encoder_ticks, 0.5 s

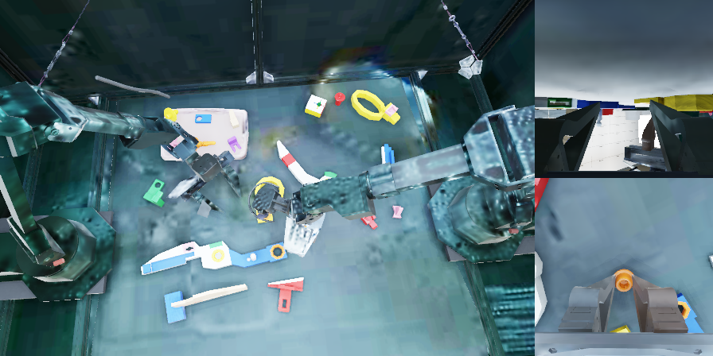R joints -2 19 14 0 58 24, 5 -74 29, 0 -4 -100, -90 43 -2, 19. L joints 42 26 33 -72 63 145, 90 103 19, -66 -55 -52, 64 -77 0, 55. Camera -168 27 795, 37 -3 -93, -9 -100 -1
2029,2270,2209,2047,2707,2326,19,2530,2349,2428,1234,2769,3701,55

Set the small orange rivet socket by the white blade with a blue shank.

2035,2282,2203,2047,2682,2325,5,2530,2349,2428,1234,2769,3701,55
